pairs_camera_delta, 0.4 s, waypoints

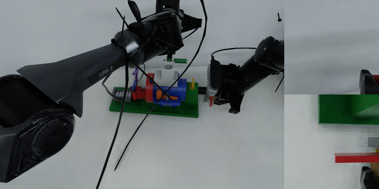R 222 11 688, -26 43 86, 14 -87 48, 15. L 74 -193 603, 16 -42 90, 99 7 -15, 14. Camera 547, -5 -69 -72

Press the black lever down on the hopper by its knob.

R: position x=+0 y=+0 z=+0 rotation rx=+0.0 ry=-0.3 rz=+0.0 grip=-7 | L: position x=-8 y=+45 z=-44 rotation rx=-8.2 ry=-0.6 rz=+1.1 grip=-5
